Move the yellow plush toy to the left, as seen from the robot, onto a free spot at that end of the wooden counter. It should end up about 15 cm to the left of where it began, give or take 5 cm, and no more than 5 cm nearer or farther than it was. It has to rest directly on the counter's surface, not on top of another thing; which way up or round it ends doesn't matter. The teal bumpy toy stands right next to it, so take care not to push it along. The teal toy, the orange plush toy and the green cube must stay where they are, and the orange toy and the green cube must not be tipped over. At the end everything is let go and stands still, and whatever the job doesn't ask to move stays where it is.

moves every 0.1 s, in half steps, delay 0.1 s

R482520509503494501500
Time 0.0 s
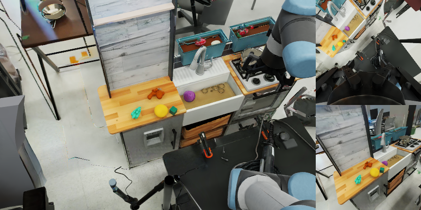C557 R584678378500600499590499457085

R464538521503488501500
R436570534506476501500
R422586541507468503500
R416596543509462503500
R419592541509460503500
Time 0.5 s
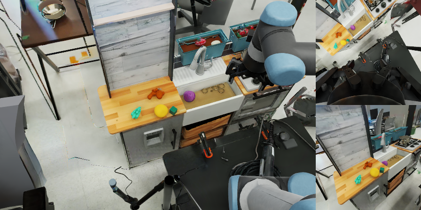C557 R573689385499600504596502471085

R427586538511460502500
R431584533509458503500
R434580531509460503500
R436578530508458502500
R439576530511460502500
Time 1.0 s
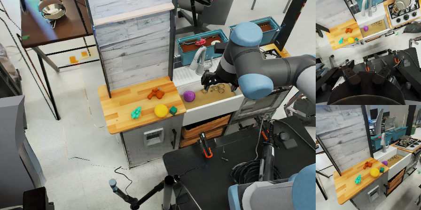C557 R556707394494599512600505503085

R442576528511458502500
R441578526509460503500
R441578526508458502500
R441582526508458502500
R441582526508458502500
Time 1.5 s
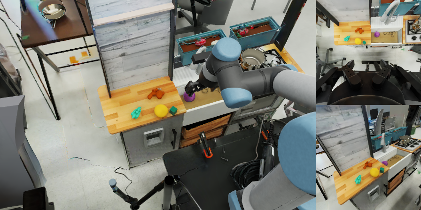C557 R543723403487597518593505536085

R439586527509460503500
R437588529509460503500
R434598531511458502500
R432604535510458501500
R430612536510462501500
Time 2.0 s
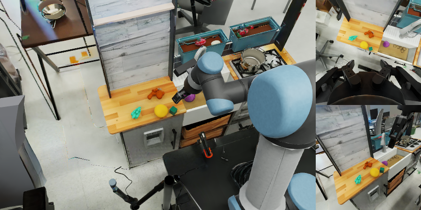C557 R529743410479595521577503564085

R431614537508466502500
R441608531504478502500
R452598526501490502500
R469576515
R478560510
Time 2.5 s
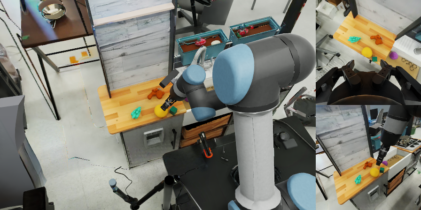C557 R515766419473594522564500577085

R492532503
R497516499
R501504497
R500504496
R500504496
R502502496
R501502497
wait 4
R494522506500496500500
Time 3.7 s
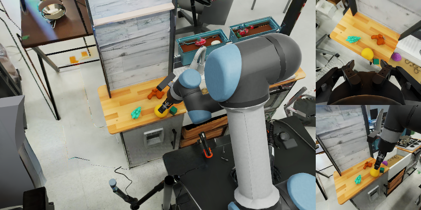C557 R513772420473594522564500577085

R487542513500492500500
R479566519500488500500
R474572519500486500500
R473574517500490500500
R476568515500494500500
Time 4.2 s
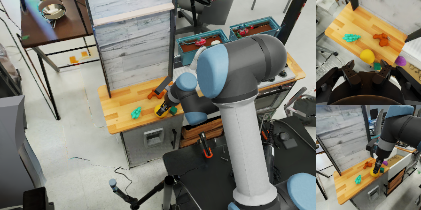C557 R510783423472594519558500581085

R480556513
R483546511
R487532509
R490526507
R493514504
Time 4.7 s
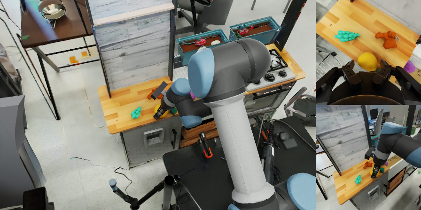C557 R506795425472594519557500582085

R497506502
hold
hold
R498498501501500502460
R498498501501500502460
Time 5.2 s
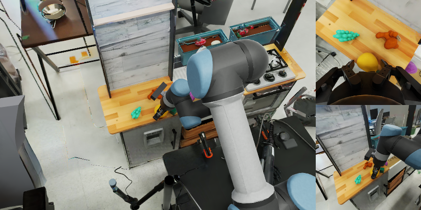C557 R506796425472594519557500582084

R498500501500500500460
R500500500500500500460
R500500500500500500460
R500500500500500500460
R500500500500500500460
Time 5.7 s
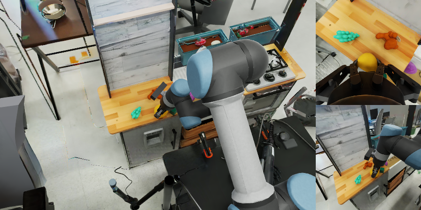C557 R506796425472594519557500582054

hold
R497480499
R494464499
R475438497500496500490
R456428495500494500490
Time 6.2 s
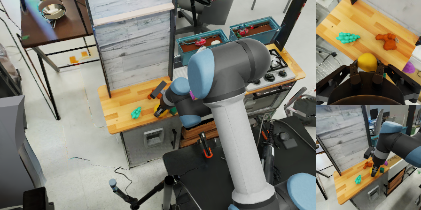C557 R505792425472594519556500583054

R424426490500484500490
R404434488502476499490
R386452486503466501490
R383462485503464501490
R380478485501464502490
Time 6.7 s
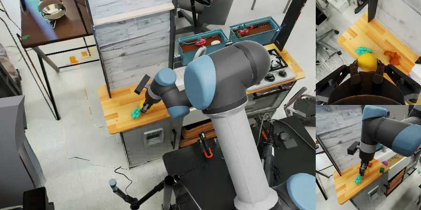C557 R486780422469594514542500591054

R379488483500464500490
R394504483500470500490
R409514485500476500490
R439524490500486500490
R457526492500490500490
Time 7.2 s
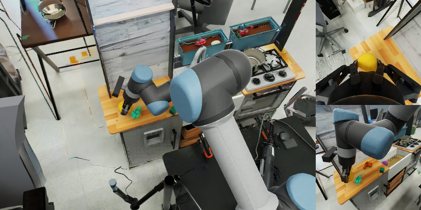C557 R463779419467594507520500598054

R481518496
R492506498
hold
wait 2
R497516499
R499532498
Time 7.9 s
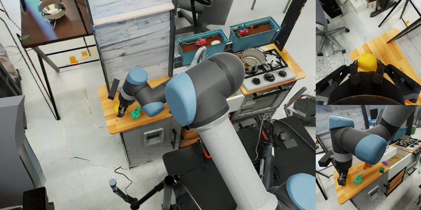C557 R459782418467594506517500599054

R499546498
R499546498
R497542499
R497538499
R497528499
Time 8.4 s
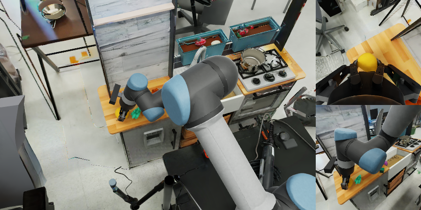C557 R459792418467594505517500599054

R497522499
R497512499
R497508499
R498504501
hold
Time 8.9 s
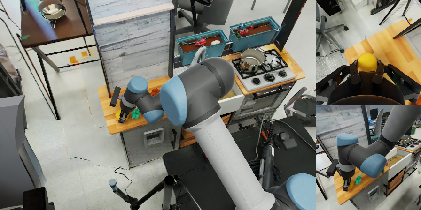C557 R459796418467594505517500599054

hold
hold
hold
R500500500500500500531
R500498500500500500531
R500498500500500500531
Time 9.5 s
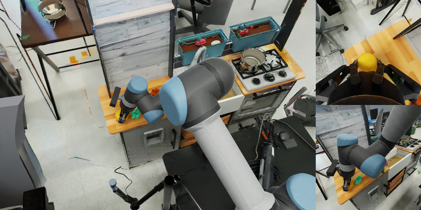C557 R459796418467594506517500599058

R500498500500500500524
R500482500500500500511
R502464499
R506436498
R513420499
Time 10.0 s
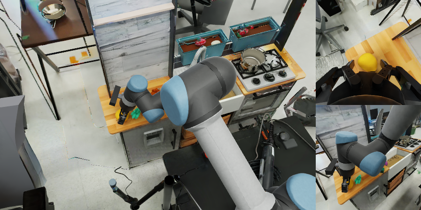C557 R459792418467594505517500599085

R528406496
R540404496
R549416495
R547430496
R540452496
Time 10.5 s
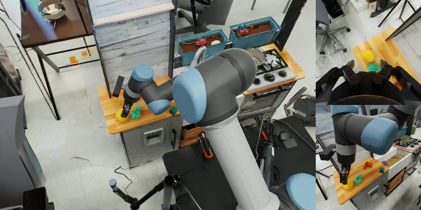C557 R466774416467594505516500599085

R531464497
R519482500
R510490501
R504496502
R503496501
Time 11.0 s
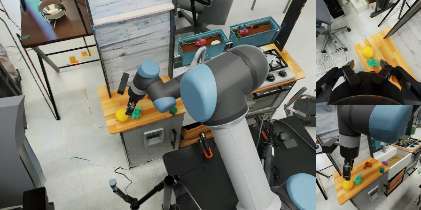C557 R471769416467594505516500599085

hold
hold
hold
hold
hold
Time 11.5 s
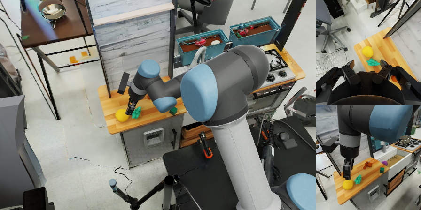C557 R471768416467594506517500599085

hold
hold
hold
hold
hold
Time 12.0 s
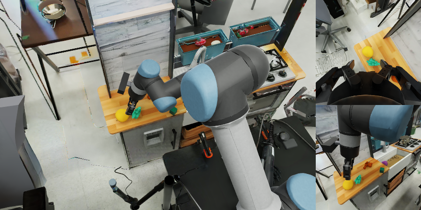C557 R471768416467594506517500599085

hold
hold
hold
hold
